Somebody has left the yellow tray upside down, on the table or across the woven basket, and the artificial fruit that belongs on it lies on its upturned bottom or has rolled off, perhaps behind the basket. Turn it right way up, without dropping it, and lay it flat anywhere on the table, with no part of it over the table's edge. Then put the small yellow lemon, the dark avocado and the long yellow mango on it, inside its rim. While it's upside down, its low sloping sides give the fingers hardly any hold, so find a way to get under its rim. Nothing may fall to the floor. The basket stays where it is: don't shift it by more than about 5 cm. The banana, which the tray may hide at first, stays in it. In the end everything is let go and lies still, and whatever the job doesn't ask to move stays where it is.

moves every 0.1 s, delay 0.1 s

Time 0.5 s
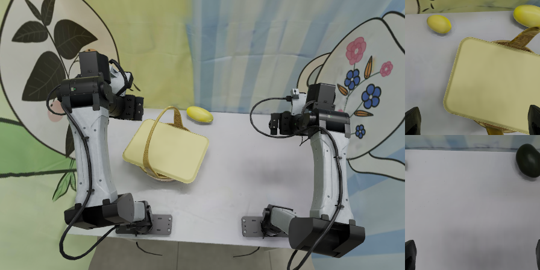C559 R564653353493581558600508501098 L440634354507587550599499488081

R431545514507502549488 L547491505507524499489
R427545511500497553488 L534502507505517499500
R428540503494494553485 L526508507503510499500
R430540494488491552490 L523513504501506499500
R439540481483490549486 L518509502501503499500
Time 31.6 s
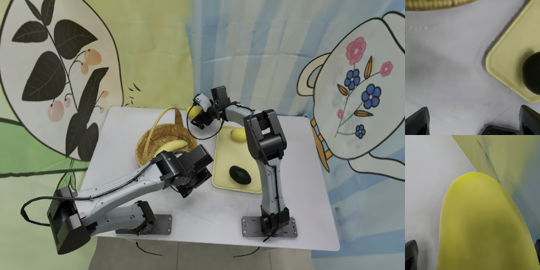C559 R492711405440571537555504583096 L493687315530594518578465552072

R499506508502503498460
R503503505502503498460
R504501504501502498460
R507499502501502497460
R508497501501502498460
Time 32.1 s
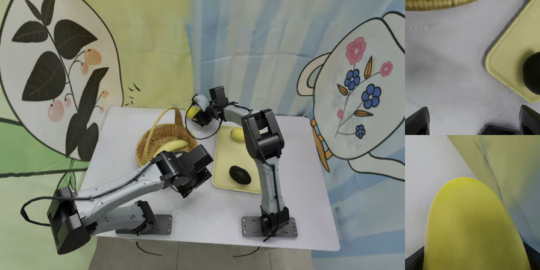C559 R491712406440570538556503583063 L493687315530594518578465552072

R506484503501501498460
R504471505
R514455489502497497490
R524440475504494498490
R539444460506491500490
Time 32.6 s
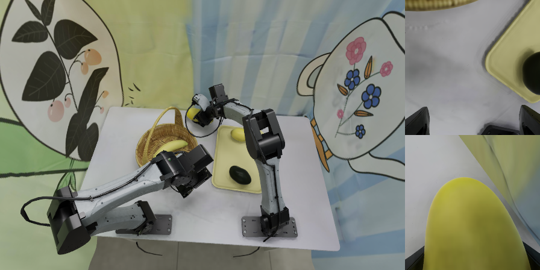C559 R493709402442575531555508583063 L493687315530594518578465552072

R550456452507489502490
R560478449504490501490
R561492448502490500490
R559493449503491500490
R557488450506492501490
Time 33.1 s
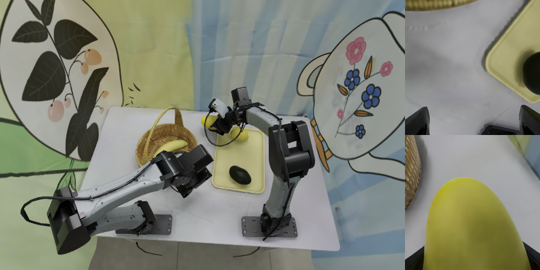C559 R512698382439575526547508588063 L493687315530594518578465552072

R556487450508494502490
R555489448509496502490
R548500451508497502490
R540509455508498502490
R522519469506497502490
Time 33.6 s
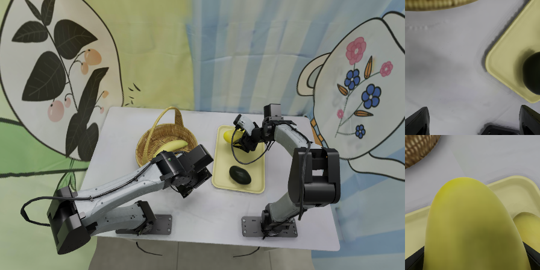C559 R534696362438573528547506588063 L493687315530594518578465552072

R509525482505496501490
R502525491504496501490
R502530491
R502531489
R503527490
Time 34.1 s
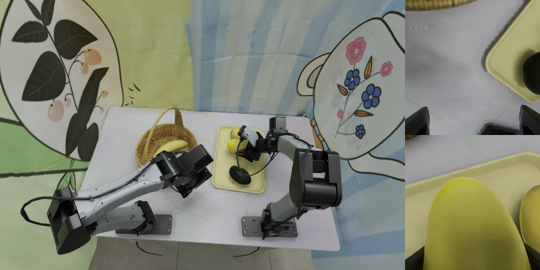C559 R537705358436571531544500590062 L493687315530594518578465552072

R503519490
R503513490
R503507491500500501521
R503503492500500501521
R508498489499500501517
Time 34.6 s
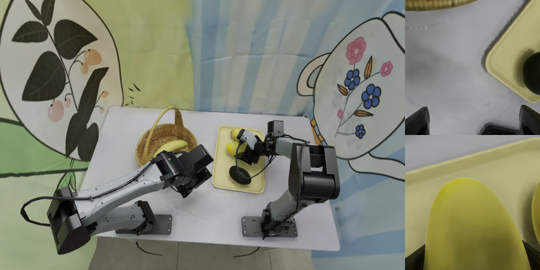C559 R537710358436571530544501590073 L493687315530594518578465552072

R513494488
R521482487
R526470489505499499500
R530455494509498499500
R531447496511498499500
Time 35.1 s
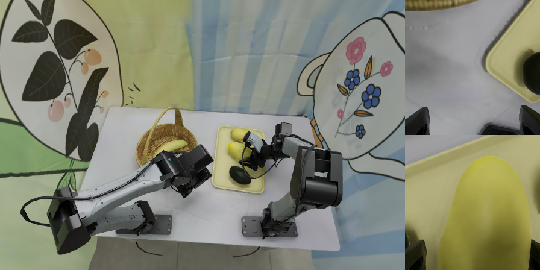C559 R543706351435572525546511588082 L493687315530594518578465552072

R527449498511497499500
R522454499511497498500
R515467500510496498500
R510477500509497498500
R506486500507498498500
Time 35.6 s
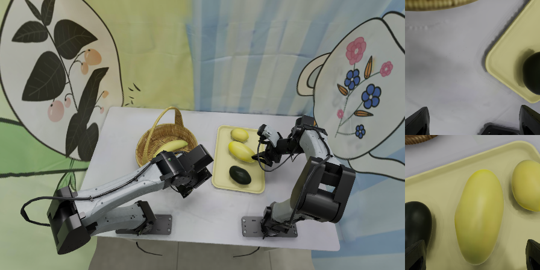C559 R552690349435571527545507589082 L493687315530594518578465552072

R505491499506499499500
R504492500505500499500
R504493499505500499500
R503493499504500499500
R503493499504500499500
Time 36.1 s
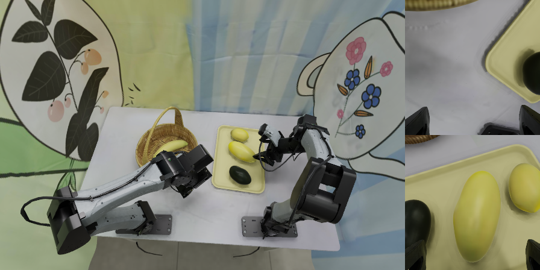C559 R553689349435571528544504590082 L493687315530594518578465552072

R502494499503500500500
R501497500
hold
hold
hold
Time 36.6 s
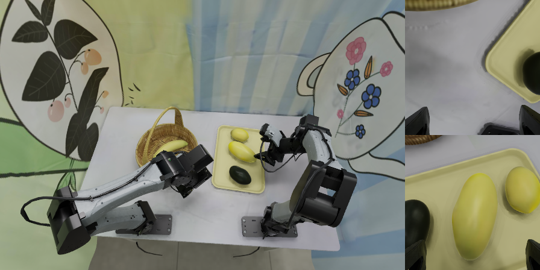C559 R553687349436570530544501590082 L493687315530594518578465552072

hold
hold
hold
hold
hold
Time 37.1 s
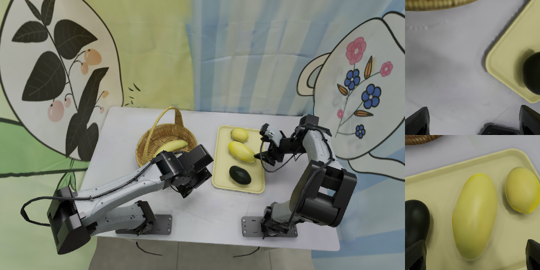C559 R553687349436570530544501590082 L493687315530594518578465552072

hold
hold
hold
hold
hold
